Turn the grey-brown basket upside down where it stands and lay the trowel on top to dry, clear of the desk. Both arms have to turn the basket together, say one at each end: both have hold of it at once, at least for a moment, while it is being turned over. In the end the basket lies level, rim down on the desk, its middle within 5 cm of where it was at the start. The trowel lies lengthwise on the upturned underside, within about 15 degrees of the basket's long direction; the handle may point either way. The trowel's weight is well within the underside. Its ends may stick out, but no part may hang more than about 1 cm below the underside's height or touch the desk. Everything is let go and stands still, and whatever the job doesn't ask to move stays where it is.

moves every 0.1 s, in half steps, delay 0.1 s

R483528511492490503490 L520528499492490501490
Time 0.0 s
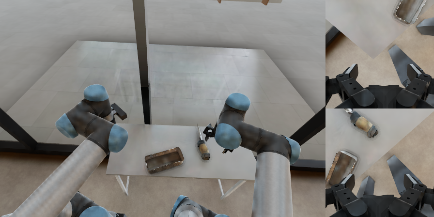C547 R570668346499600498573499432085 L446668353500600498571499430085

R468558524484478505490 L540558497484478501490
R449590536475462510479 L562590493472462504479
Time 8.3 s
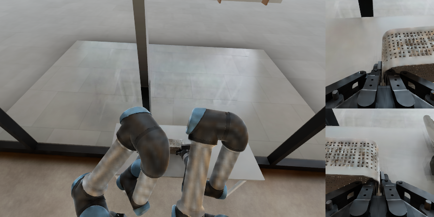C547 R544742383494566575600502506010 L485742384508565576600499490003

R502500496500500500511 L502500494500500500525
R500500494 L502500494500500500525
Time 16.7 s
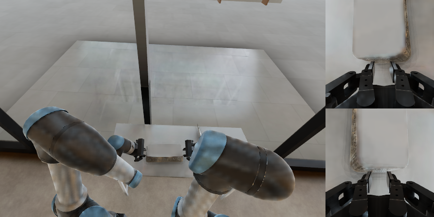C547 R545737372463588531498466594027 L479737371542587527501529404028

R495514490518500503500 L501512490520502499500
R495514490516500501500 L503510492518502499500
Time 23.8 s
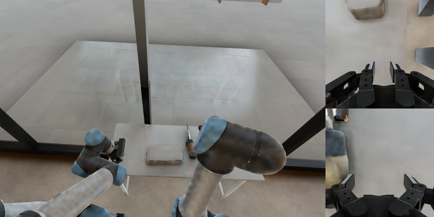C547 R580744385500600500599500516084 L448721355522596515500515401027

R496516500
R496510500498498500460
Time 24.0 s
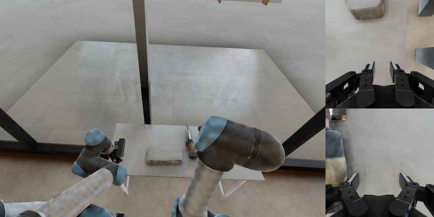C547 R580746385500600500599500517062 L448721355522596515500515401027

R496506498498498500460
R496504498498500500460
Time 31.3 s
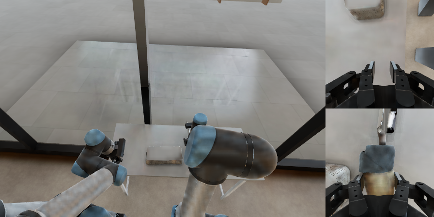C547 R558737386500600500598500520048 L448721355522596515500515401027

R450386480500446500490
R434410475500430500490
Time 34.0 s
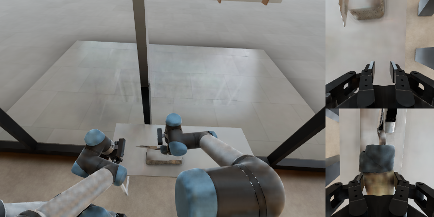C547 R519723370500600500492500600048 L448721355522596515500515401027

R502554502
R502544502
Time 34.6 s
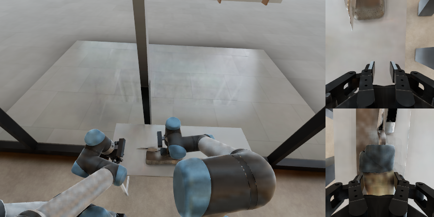C547 R519730370500600500492500600048 L448721355522596515500515401027

R502504502
hold
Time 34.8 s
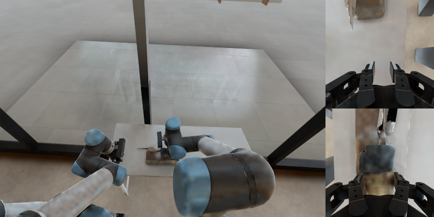C547 R519731370500600500492500600048 L448721355522596515500515401027

hold
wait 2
R502502500498498500528
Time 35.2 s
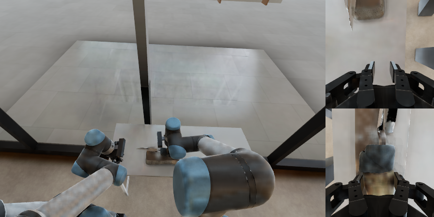C547 R519731370500600501492499600048 L448721355522596515500515401027

R502504500498498500528
R502502500498498500528
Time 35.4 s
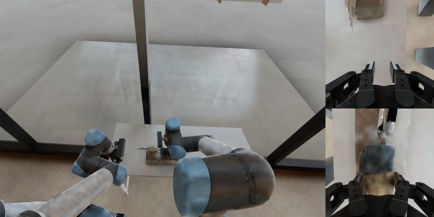C547 R519731370500600501492499600048 L448721355522596515500515401027

R502502500500500500528
R504492500500500500521
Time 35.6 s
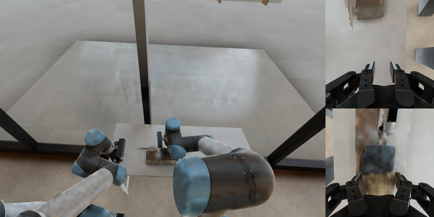C547 R519731370500600500492500600062 L448721355522596515500515401027

R504482500500500500507
R504440500
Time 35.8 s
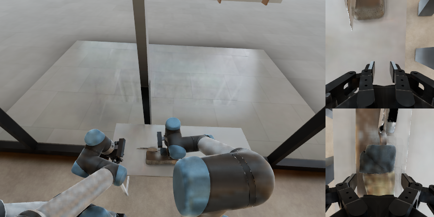C547 R519731370500600500492500600076 L448721355522596515500515401027

R502398500
R502350502
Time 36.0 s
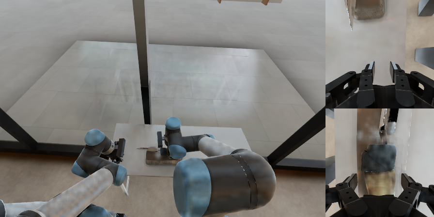C547 R519729370500600500491500600076 L448721355522596515500515401027

R502314502
R502344502
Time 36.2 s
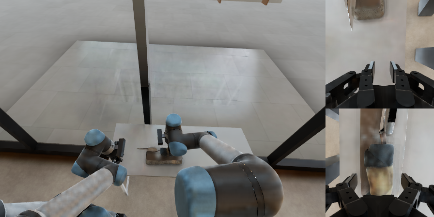C547 R519719370500600500491500600076 L448721355522596515500515401027

R502384502
R502430502
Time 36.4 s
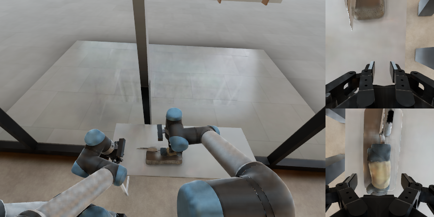C547 R519711370500600500491500600076 L448721355522596515500515401027

R502460502
R502478502
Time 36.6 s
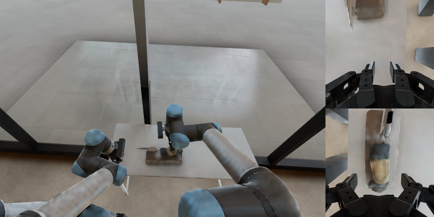C547 R519707370500600500491500600076 L448721355522596515500515401027

R502486502
R502492502
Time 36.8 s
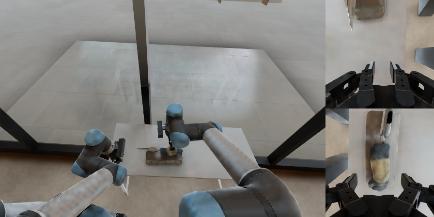C547 R519705370500600500491500600076 L448721355522596515500515401027

R502496502
hold
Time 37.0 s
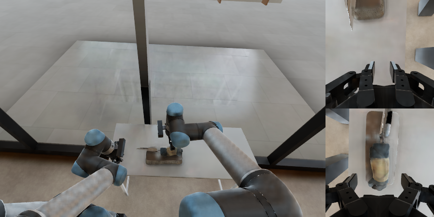C547 R519704370500600500491500600076 L448721355522596515500515401027

hold
hold
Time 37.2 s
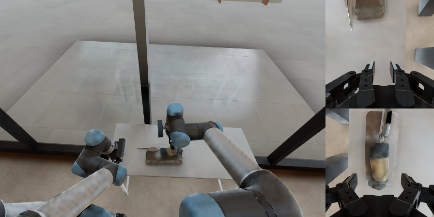C547 R520704370500600500492500600076 L448721355522596515500515401027

hold
hold
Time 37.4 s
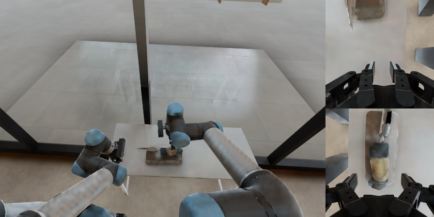C547 R520704370500600500492500600076 L448721355522596515500515401027

hold
hold
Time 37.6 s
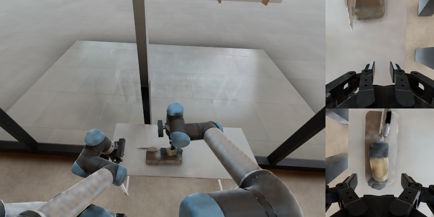C547 R520704370500600500492500600076 L448721355522596515500515401027

hold
hold
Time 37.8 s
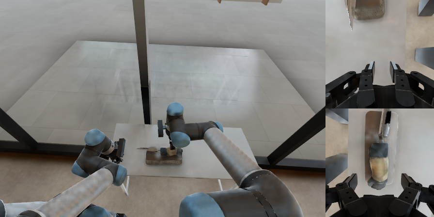C547 R520704370500600501492499600076 L448721355522596515500515401027

hold
hold
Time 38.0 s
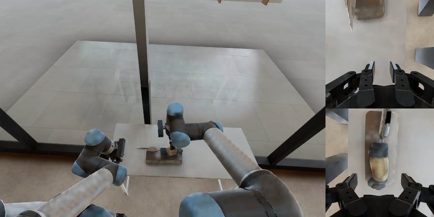C547 R520704370500600500492500600076 L448721355522596515500515401027

hold
hold
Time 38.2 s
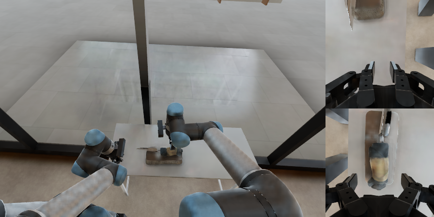C547 R520704370500600500492500600076 L448721355522596515500515401027

done
